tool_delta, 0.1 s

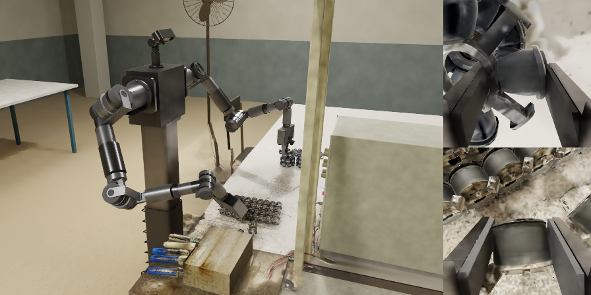R 80 848 1473, 46 79 39, 64 1 -77, 29. L 366 810 2130, -1 100 0, -51 0 -86, 31. Camera 874, 0 34 94, 100 0 0

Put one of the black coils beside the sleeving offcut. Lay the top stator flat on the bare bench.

R550494493497502502483 L484538491500501500488
